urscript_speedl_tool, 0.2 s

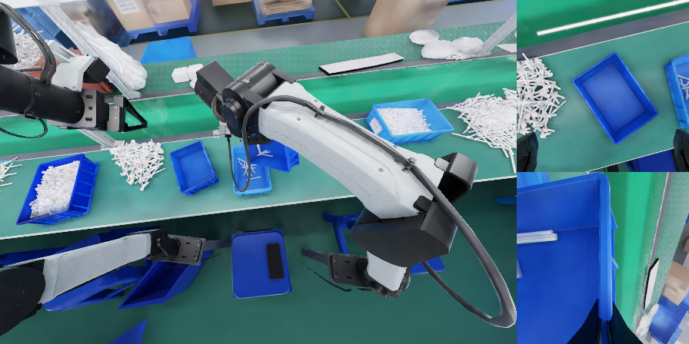R -9 339 309, 15 75 65, -4 -65 76, 4. L -331 252 251, 7 89 45, 99 -2 -12, 98. Camera 562, -5 91 41, 100 5 0

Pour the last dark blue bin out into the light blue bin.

speedl(in_tool([0.084, -0.032, -0.053, -0.46, -0.28, -0.44]), a=5) # right
rq_move(255) # right
speedl(in_tool([0.000, 0.000, 0.000, 0.00, 0.00, 0.00]), a=5) # left
rq_move(0) # left
